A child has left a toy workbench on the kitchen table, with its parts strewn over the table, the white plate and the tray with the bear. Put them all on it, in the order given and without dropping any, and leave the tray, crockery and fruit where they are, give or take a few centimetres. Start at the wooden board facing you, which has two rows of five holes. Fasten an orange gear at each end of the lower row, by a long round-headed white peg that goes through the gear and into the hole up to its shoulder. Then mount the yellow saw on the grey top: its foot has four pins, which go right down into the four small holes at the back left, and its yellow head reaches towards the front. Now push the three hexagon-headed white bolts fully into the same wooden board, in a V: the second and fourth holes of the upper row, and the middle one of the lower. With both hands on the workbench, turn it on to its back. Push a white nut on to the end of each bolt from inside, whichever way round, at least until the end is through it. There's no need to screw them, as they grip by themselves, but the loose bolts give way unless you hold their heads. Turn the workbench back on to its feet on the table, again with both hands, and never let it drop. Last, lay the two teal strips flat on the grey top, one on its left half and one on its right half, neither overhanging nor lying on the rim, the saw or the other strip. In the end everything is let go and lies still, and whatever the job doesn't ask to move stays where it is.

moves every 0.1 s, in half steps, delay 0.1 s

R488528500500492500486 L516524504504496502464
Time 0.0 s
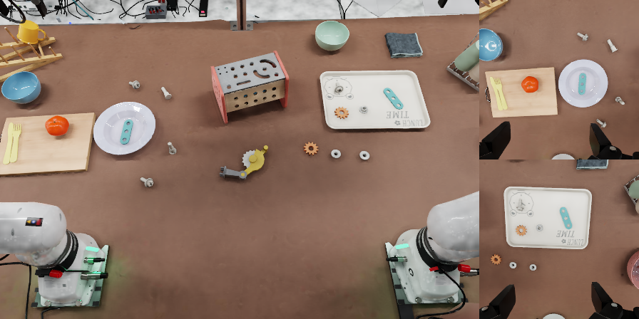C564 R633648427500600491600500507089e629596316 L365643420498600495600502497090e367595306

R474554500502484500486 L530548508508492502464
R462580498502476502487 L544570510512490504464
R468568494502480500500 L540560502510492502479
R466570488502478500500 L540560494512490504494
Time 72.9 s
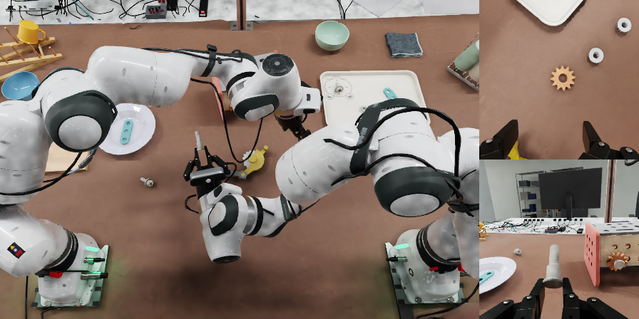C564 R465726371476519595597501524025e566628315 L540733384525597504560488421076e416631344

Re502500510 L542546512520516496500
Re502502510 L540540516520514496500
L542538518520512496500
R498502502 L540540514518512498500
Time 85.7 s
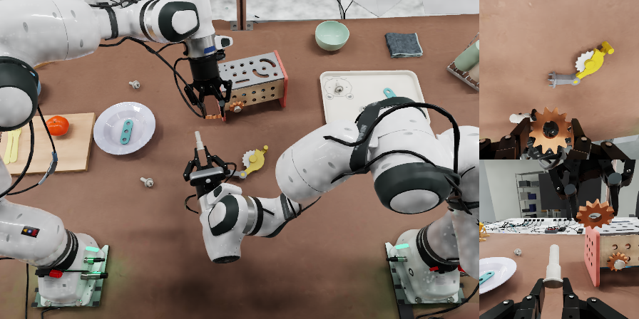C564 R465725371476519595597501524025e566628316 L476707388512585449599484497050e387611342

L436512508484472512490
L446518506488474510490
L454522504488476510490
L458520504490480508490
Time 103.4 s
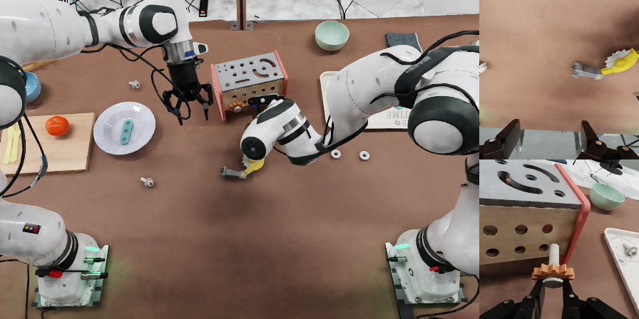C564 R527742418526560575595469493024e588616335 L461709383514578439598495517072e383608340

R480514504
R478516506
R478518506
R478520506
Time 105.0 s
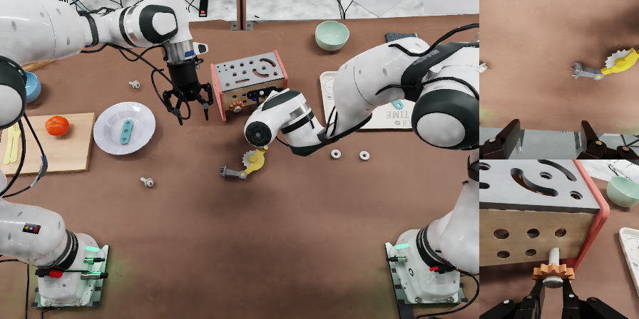C564 R525742420519568571595470503024e591616337 L461709383514578439598495517072e383608340

R500500496
R500500496
R500500496
hold
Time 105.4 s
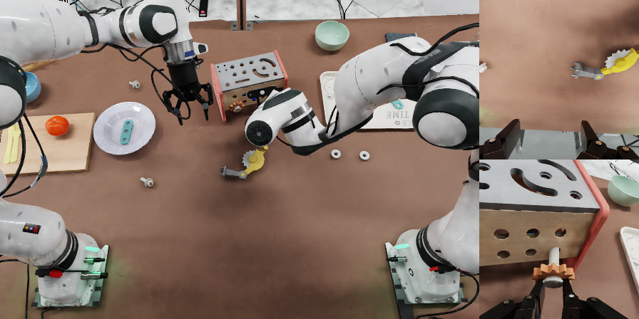C564 R525742420518569570596471503024e591616337 L461709383514578439598495517072e383608340

hold
hold
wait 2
R502500502498494500490
R504500504494488500490
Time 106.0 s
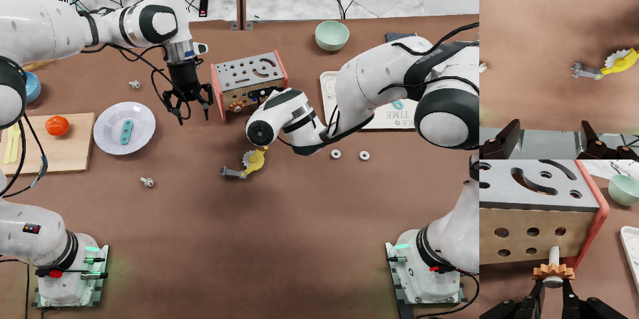C564 R525742420518569570596471504024e592615337 L461709383515578439598495517072e383608340

R506498506492484502490
R508496506492482502490
R510496508492480504490
R510496510494478502490
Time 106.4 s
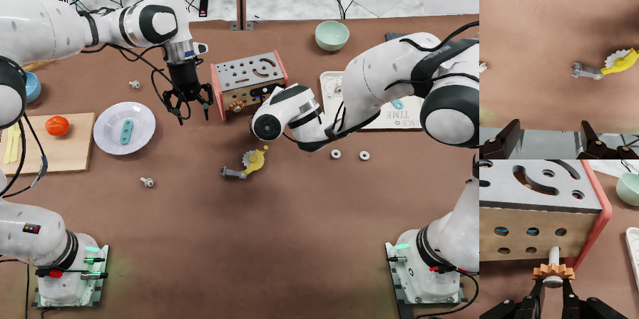C564 R525742420514572568596472510024e594614337 L461709383515578439598495517072e383608340

R510498514494474502490
R510498518496474502490
R508498522498476502490
R506500524498480500490
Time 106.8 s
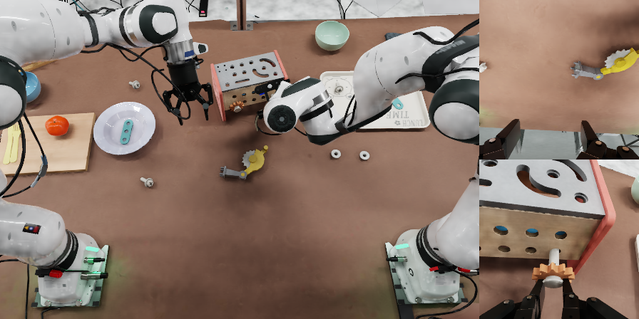C564 R527742421504576564594476523024e598612337 L461709383515578439598495517072e383608340

R504500526500486498490
R500500526502492498490
R498502526
R494502530
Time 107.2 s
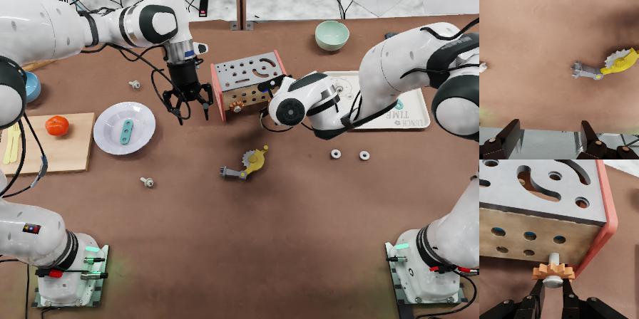C564 R527742423500578563593477529024e600612338 L461709383515578439598495517072e383608340

R492502534502498498490
R492504538
R492506534
R490506532
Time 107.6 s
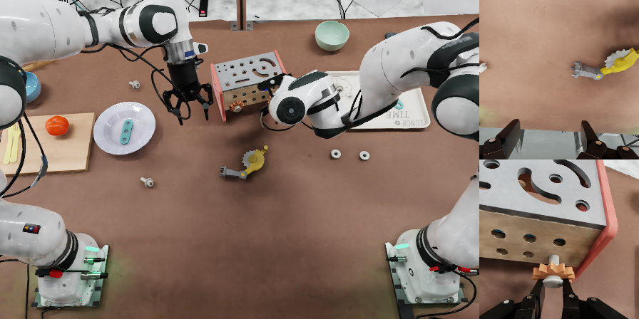C564 R527741424500578563592476531024e600612338 L461709383515578439598495517072e383608340

R490506528
R490506528
R490506526
R490506526
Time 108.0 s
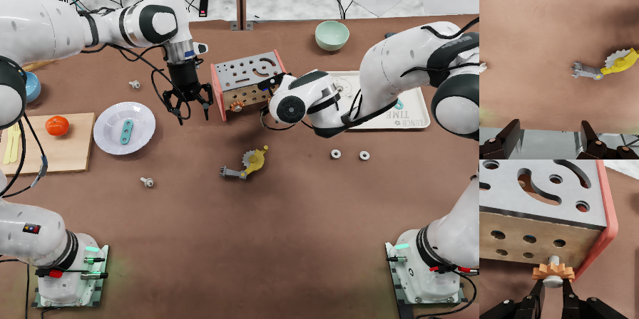C564 R527741424500578563592476531024e600612339 L461709383515578439598495517072e383608340

R490506524
R492506518
R494504508
hold
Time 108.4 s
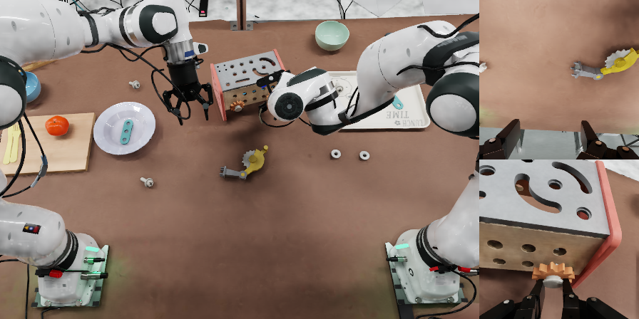C564 R526742428500578563592476530024e599613341 L461709383515578439598495517072e383608340

R500502494
R500502494
R500502494
R500502494
R500502494
R500502494
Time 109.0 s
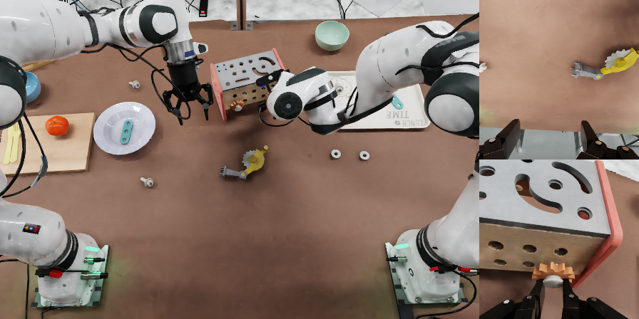C564 R526742428500577563592476530024e599614341 L461709383515578439598495517072e383608340

R500502494
R500502494
R502502494
R502502494
R502500496
R502500496
R502500496
R502500496
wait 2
R502500498500500502519
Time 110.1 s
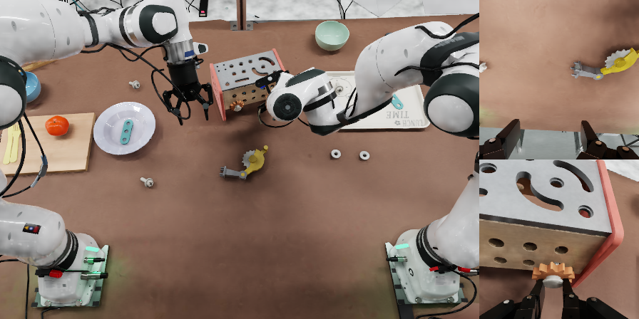C564 R526742428500577563592475530024e599614341 L461709383515578439598495517072e383608340

R502500498500500502519
R502500498500500502519
R502498500500500502513
R502496502
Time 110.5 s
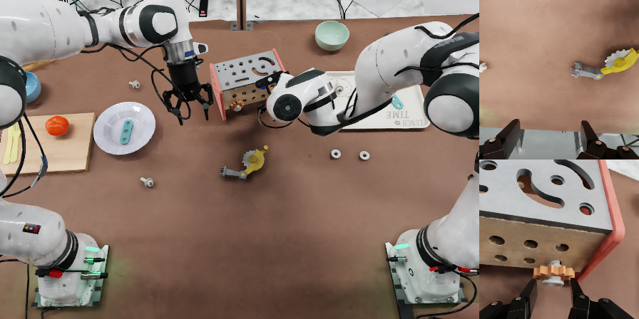C564 R526743427500578563592475530043e599614341 L461709383515578439598495517072e383608340

R502494504
R502494504
R502494504
R504494506
R504494506
R504496504
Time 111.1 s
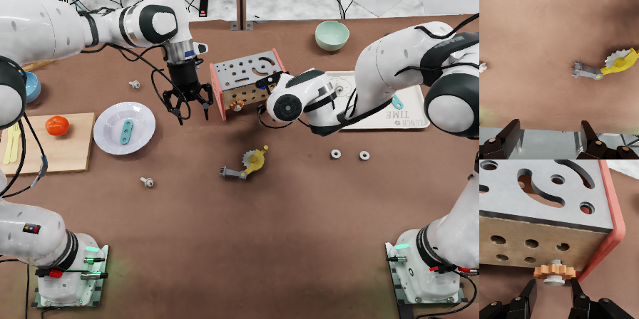C564 R526742427500578563592476530044e599614341 L461709383515578439598495517072e383608340

R506476482 L506508494504510498478
R508458458 L514514490506522496478
R510444440 L518518486510528496478
R518426434 L522524486512534496492
